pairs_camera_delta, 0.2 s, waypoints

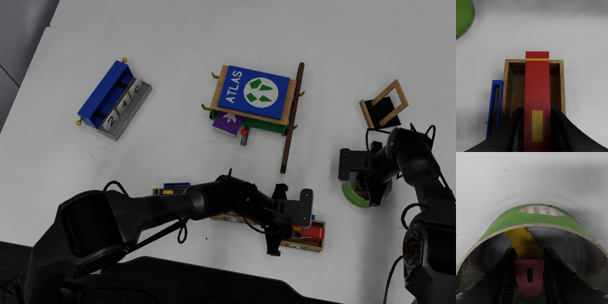R 310 73 951, -8 39 92, 17 -90 40, 19. L 144 163 875, 60 40 69, -16 91 -38, 20. Camera 944, 0 -38 -92

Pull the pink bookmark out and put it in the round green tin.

R: position x=-1 y=-4 z=+2 rotation rx=+1.1 ry=-0.3 rz=+0.2 grip=+12 | L: position x=-3 y=+1 z=+6 rotation rx=+0.8 ry=-0.2 rz=+0.5 grip=-20
